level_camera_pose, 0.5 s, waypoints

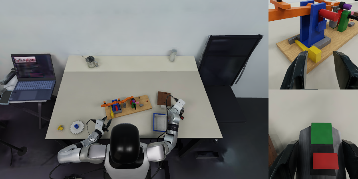R 351 1009 541, 55 63 55, 72 -1 -70, 52. L -152 990 446, 46 18 87, 88 0 -47, 33. Camera 1068, 2 82 57, 100 -2 0
R588752385555563555572499430052 L462748361546518587588500453033

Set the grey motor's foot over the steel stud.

R588752385554563555572499430067 L462748361546518587588500453034
